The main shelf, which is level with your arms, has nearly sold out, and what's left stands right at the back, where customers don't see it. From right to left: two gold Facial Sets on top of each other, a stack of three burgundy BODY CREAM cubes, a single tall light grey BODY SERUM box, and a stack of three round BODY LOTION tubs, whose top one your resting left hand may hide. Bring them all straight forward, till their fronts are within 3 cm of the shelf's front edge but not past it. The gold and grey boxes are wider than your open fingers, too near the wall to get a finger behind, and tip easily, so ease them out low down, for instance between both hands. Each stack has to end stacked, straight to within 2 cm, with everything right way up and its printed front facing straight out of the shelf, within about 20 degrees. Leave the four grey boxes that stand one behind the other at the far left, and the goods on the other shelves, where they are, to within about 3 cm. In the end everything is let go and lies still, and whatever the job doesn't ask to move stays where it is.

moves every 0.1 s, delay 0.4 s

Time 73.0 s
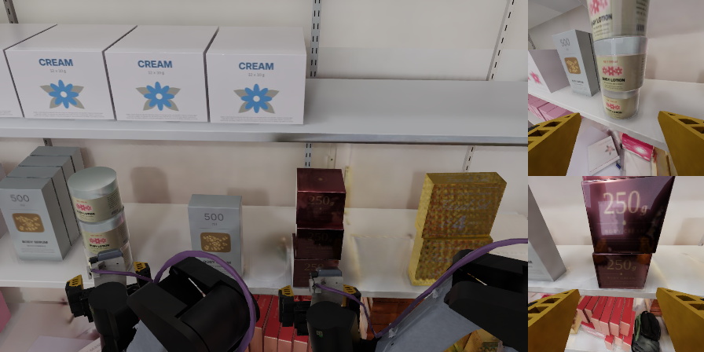C531 R524654405496508600600501504094 L423648411462501592592503538093

R510496499500506500500 L505517500494502494500
R509496499500505500500 L505516500494502495500
R506497499500504500500 L505515500495502495500
R503499500 L504512500496502496500
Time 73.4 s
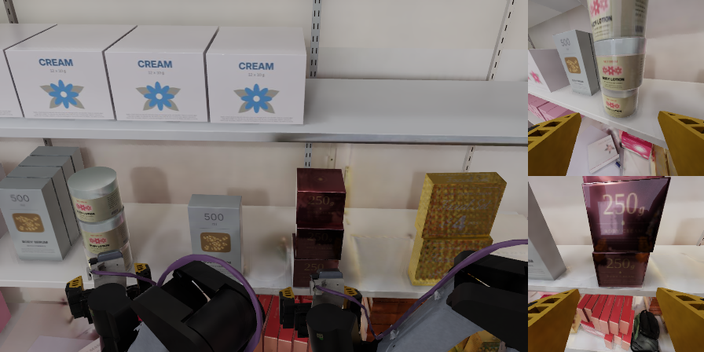C531 R525654405497508600600501503094 L423648410462502593593503538093

L503509500497501498500
L502504501
R498499501
R497498501
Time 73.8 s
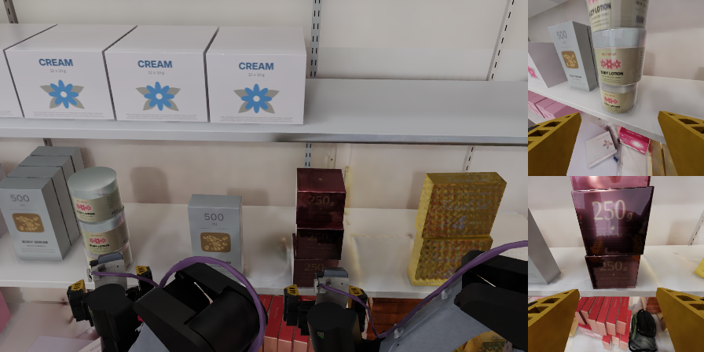C531 R527653404502508600600501498094 L424651410463506593593500537093

R497498501 L499498500
R497498501 L499498500
R498498501 L499498500
R498499500 L499498500
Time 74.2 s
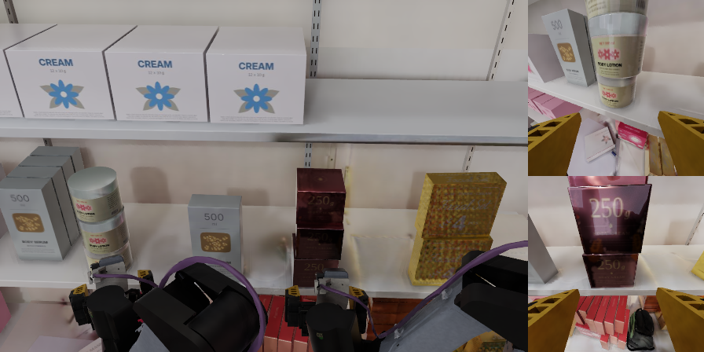C531 R528653404503508600600500497094 L425653410464509593593500536093

L499498500
L499498500
hold
L499498500
L499498500
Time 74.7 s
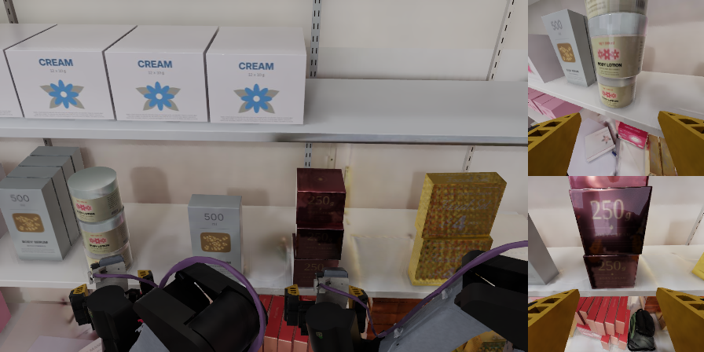C531 R527653404503508600600501497094 L425653410464509593593500536093

R505499500496499500500 L499499501
R510497499493498500500 L499499503
R522493498487496500495 L498500504500500500492
R530492497482494500495 L496501506500500500492
R539498498479493498492 L495502507499499499490
R543508497477492495494 L494502508499499499493
R539517495477492492500 L493499508
R538519493479491492495 L490500508499498500494
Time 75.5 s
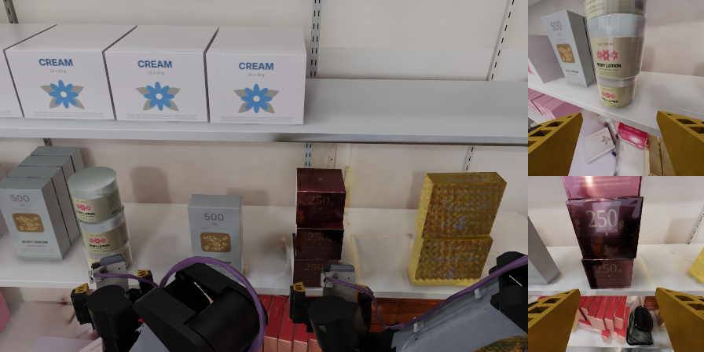C531 R531649403501513599600503499090 L425653410464509593593500536088

R538516493480490493495 L490500508499498500494
R541512493482490495500 L490500508
R527512493486491495500 L491500506
R524513493489490495500 L490500506500497501494
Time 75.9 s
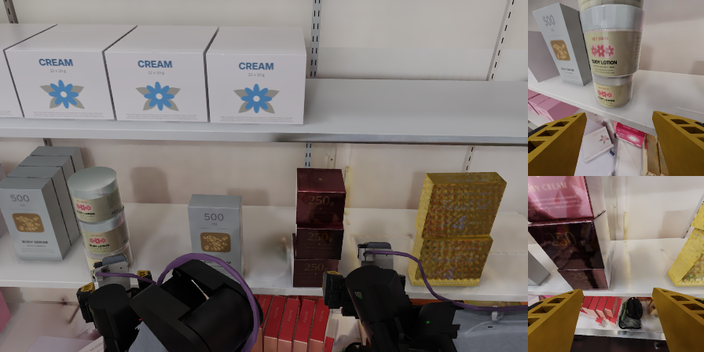C531 R545644403497529596600505502083 L426654411466510594594499534078

R526513494490489495500 L490497507500497502494
R536508495491490496500 L490497508
R523508494493490497500 L490495507
R518514494494487497492 L490497507500498501493
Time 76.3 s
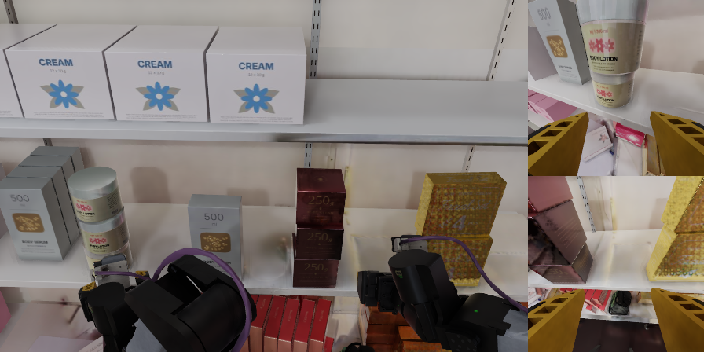C531 R558645402494542590600503505080 L425656413466512593594499534071

R520517496496484497492 L490497507500498501493
R531516498497485498500 L490498508
R517513496499485499500 L491499507
R508514498500480500500 L491500507500498501494
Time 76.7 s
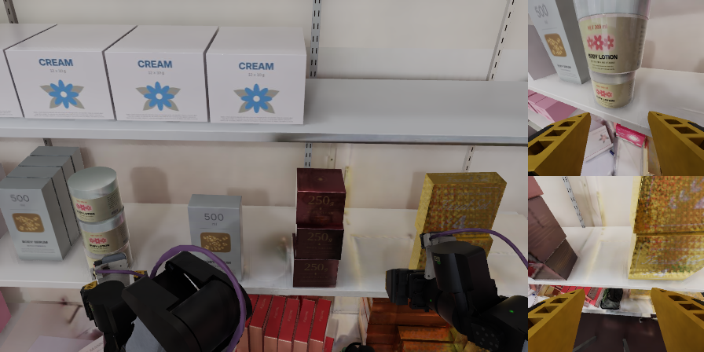C531 R571644403495546589600503505078 L425656414466512593594499534066

R509517500502477500500 L490498507500497501494
R524518502504479501500 L490498508
R510510503506480501500 L490496507
R504509507510476501492 L490498507500498501494
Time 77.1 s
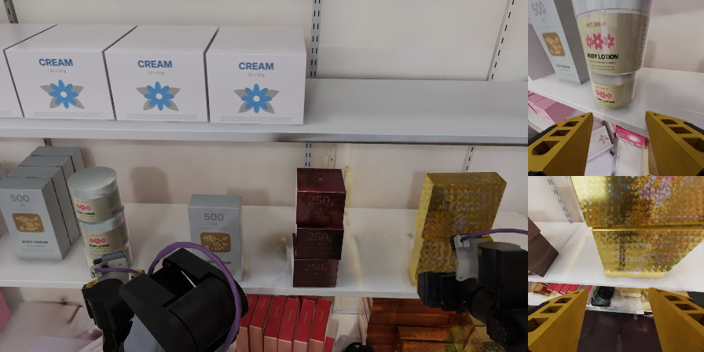C531 R584646403494548588600501506072 L424657415466513593594499534060

R505507508513475501492 L490498507500498501494
R517507508515478501500 L490498508
R511505507513480500500 L491499507
R504501506515480499500 L491499506500498501495
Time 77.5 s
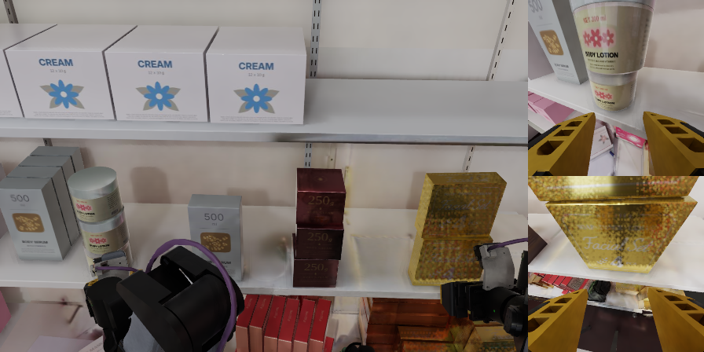C531 R595652402487550586599504513070 L424657416466513593594499535054

R502496505516482499500 L491499506500498501495
R505496504514485499500 L491498506
R504496503513487499500 L491498506
R503492504512489499500 L492498506
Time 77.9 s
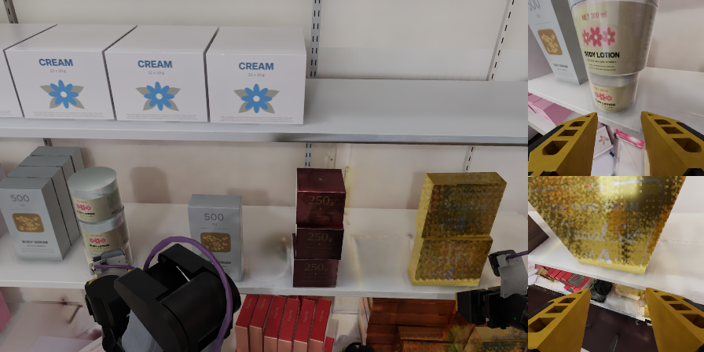C531 R602657405474546585596507526065 L423657417466514593594499534049

R502490504511491499500 L492497505
R503490503511492499500 L492496505500498502500
R504493502510493500500 L491496505500497502500
R506495502509493500500 L491496506500497502500
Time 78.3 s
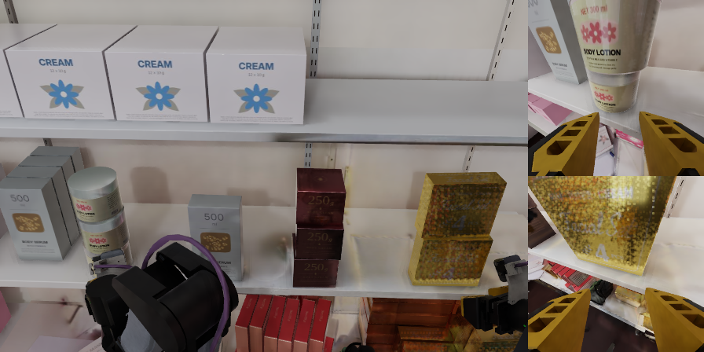C531 R604660406465540585593507535065 L423658418466515593594499534046

R505495503509493500500 L493499504
R503493502508493500500 L496502502
R500492500508494500500 L497502501
R499492499507495501500 L498502501
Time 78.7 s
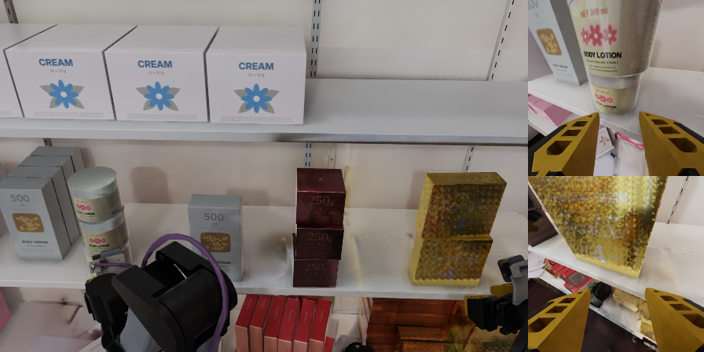C531 R606660407462536585592505539065 L422657418465514593594500535046

R497494499505496502500
R498495499505496502500
R498495499505497502500
R498495499504497502500
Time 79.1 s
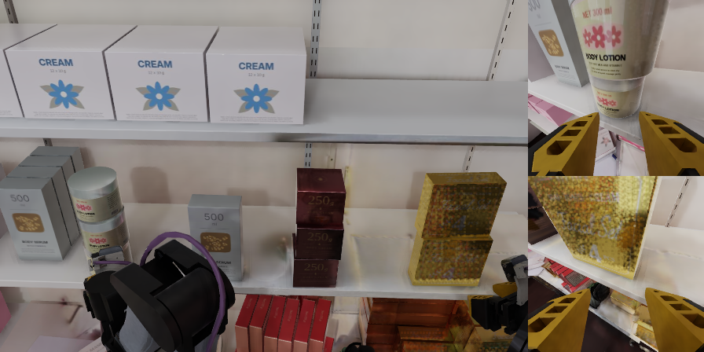C531 R608660408460534585591502542065 L421657419464514592593500536046

R498496499503498501500
R498498499
hold
hold
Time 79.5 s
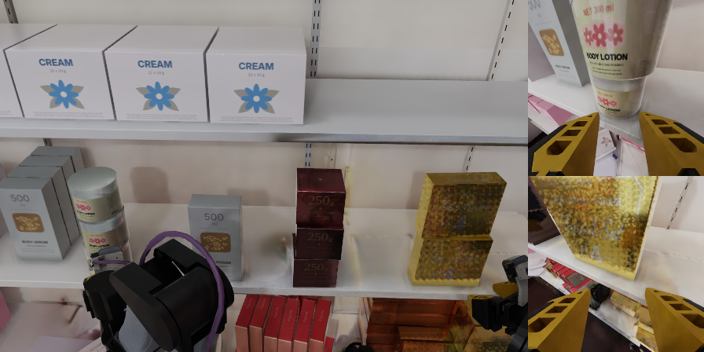C531 R607659407459532585590502543065 L420657419463514592593500537046

hold
hold
hold
R499503506 L499499503
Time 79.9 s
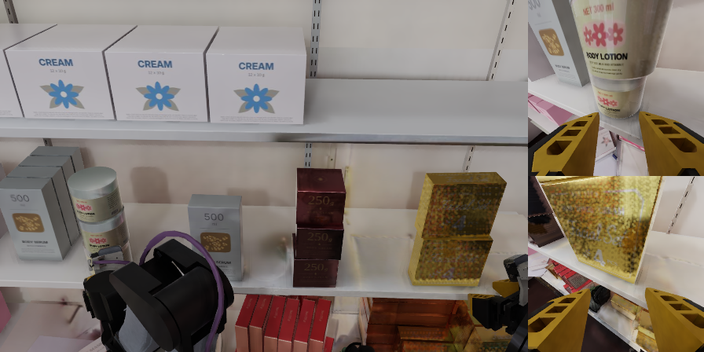C531 R607658407457530585589501545065 L420657419463514592593500537046

R499504512499499501500 L498499506
R498506520 L497499508
R497506526 L496500508
R498503528 L496500507
R501500528500503498500 L496500506
R502498522500504497500 L496500506
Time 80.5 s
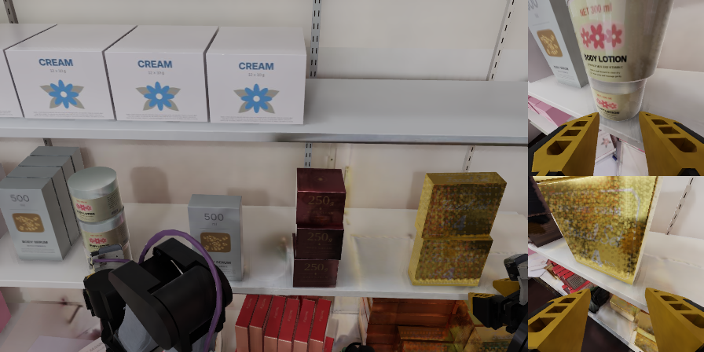C531 R607659409456529585589501545065 L420657421464514592593500536046

R501496517500504497500 L496501506
R495497511500503499500 L496501506
R490498508 L497500507
R486500503499501501500 L497500508
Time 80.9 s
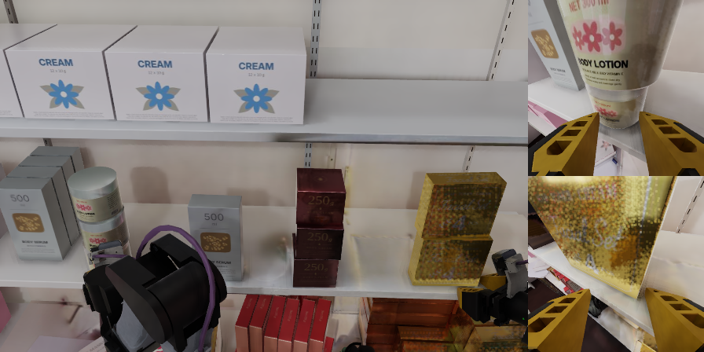C531 R605661415453529583587504549065 L419657423464514592593501536046

R482501499499499502500 L497500508
R481502492498499502500 L497501507
R480502487498498502500 L497501506
R480503485497498502500 L498501505
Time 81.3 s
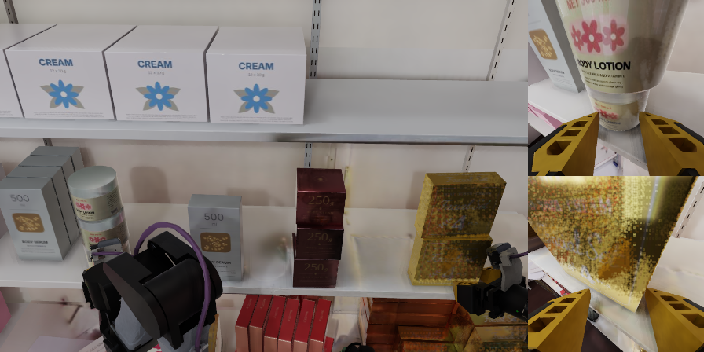C531 R604660418454528584588502548065 L418657425464514592593501536046

R480503485497498503500 L498501505
R480504487497498503500 L498502504
R480505487496498504500 L499502503
R482505490496498504500 L500502500
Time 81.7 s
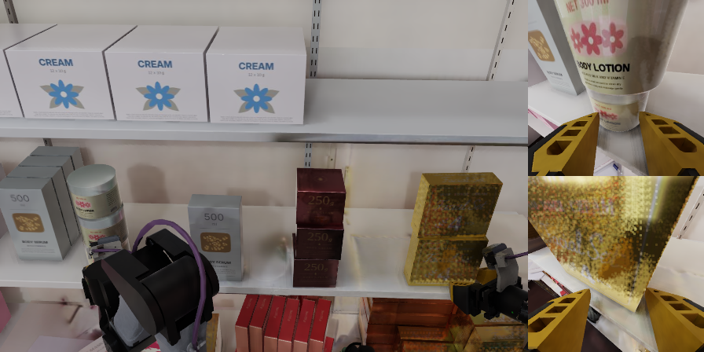C531 R601660417454528584588501547065 L417657427464513592593501536046

R485505491496498504500 L501502497
R492505495496500503500 L503502492
R498505498496501501500 L505502487
R505504499497502501500 L509503480
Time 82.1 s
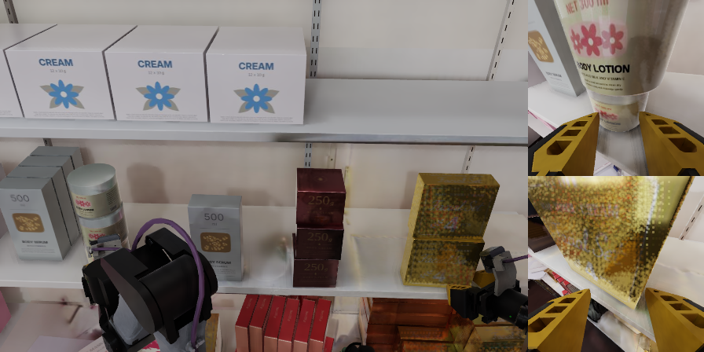C531 R599659415454527585588500547065 L417657427464513592593502537046

R513503499497503500500 L513503474
R515501494497502500505 L513498470500500499512
R515498490497502500505 L514495470501502499512
R508494480498500500513 L516494472500503499525
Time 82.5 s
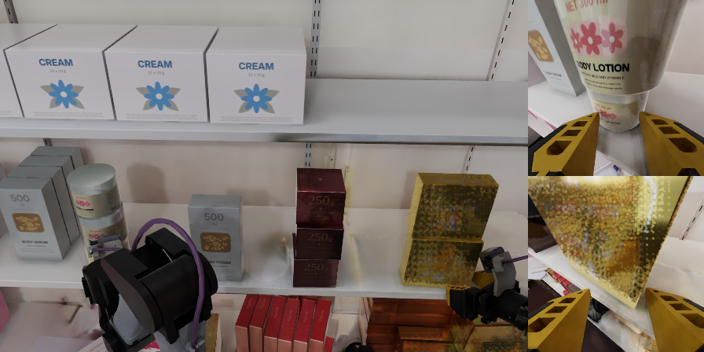C531 R599659414454527585588500548065 L417657427463514592593501537046

R502492474498499501511 L517499474499503498519
R498490476499498500506 L516505481497504496509
R494489478500497500514 L514509485497504495517
R492491480499497501513 L512512488496504495517
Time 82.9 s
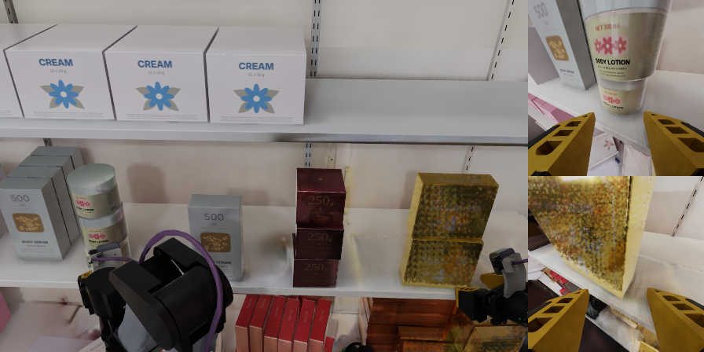C531 R604660413457529586590501544071 L419655419461512591592502540062

R493492481499498501507 L513512488496503495509
R493491483 L512511489497503495500
R493492486 L511510490497503495500
R493494489 L510512491497503495500
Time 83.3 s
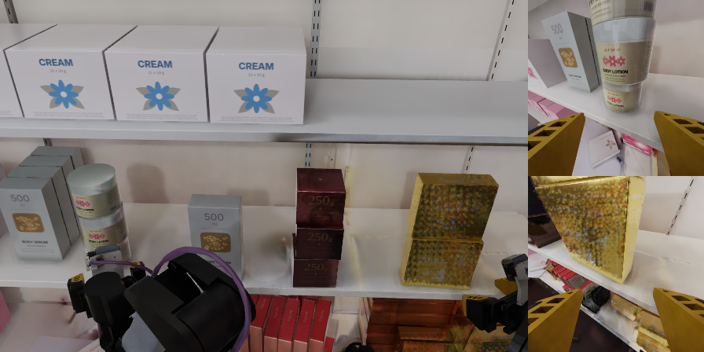C531 R606658406458530586590501544088 L421651414461510591592503539088

R493494490 L510512492497503495500
R493493490 L511511492497503496500
R494491489 L510510491497502496500
R494491490 L510510491497502496500
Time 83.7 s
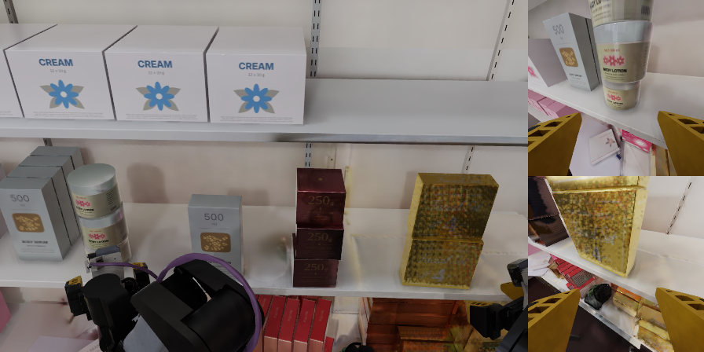C531 R606656402458530586590501544092 L421651413461510592592503539092

R494492492 L509511492497502496500
R493494494 L509512493497502496500
R493494496 L509513494497502495500
R494494497 L509512494497502496500
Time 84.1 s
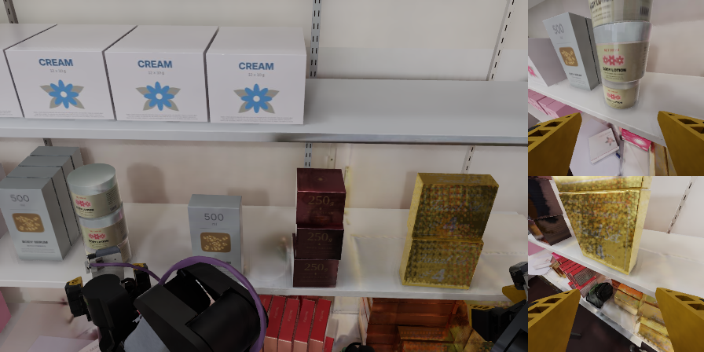C531 R606656400458530585590501544092 L422651412462510592592503538092

R495493497 L509512494497502496500
R495494497 L507510495498502496500
R496494498 L504506497499502498500
R498497499 L503503499
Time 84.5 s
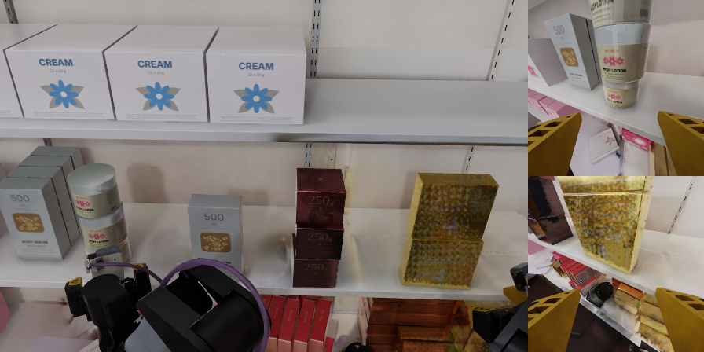C531 R605655399457530585589500545092 L422651412462511592592502538092

L502501500
hold
hold
hold
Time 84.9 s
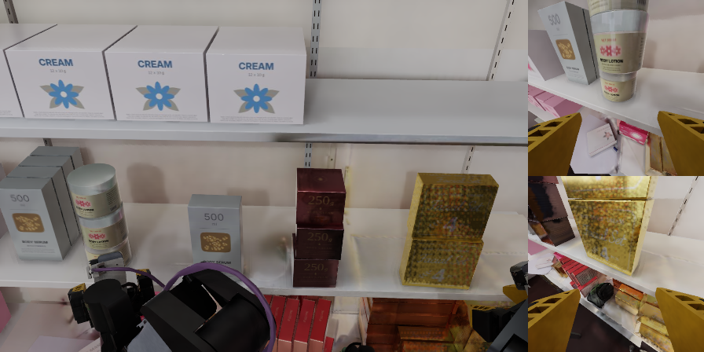C531 R604654398457530585589500545092 L424653410463514592593500537092

hold
hold
hold
hold
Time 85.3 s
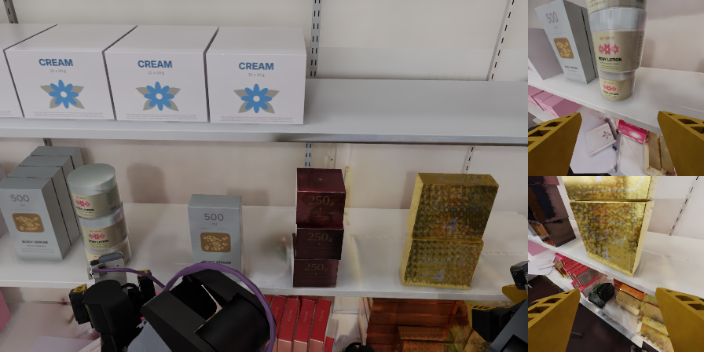C531 R604654398456530585589501545092 L424654410464514592593500536092

hold
hold
hold
hold
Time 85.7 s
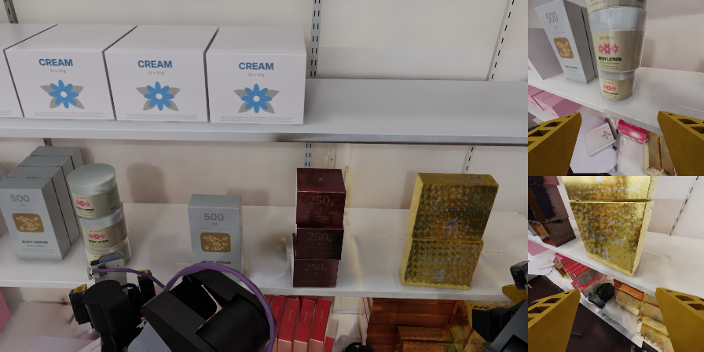C531 R604654398456530585589501545092 L424654410464514592593500536092

hold
hold
hold
hold
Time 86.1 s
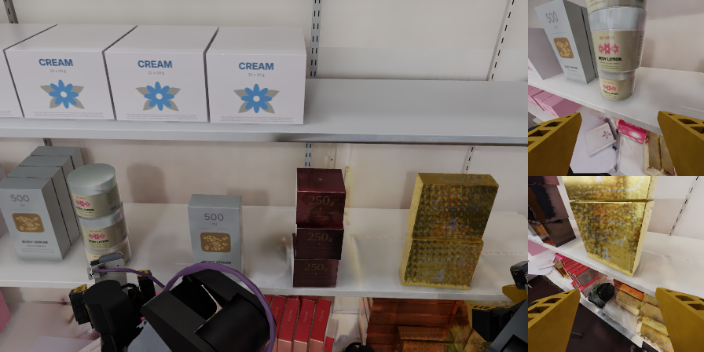C531 R604654398456530585589501545092 L424654410464514592593500536092

done
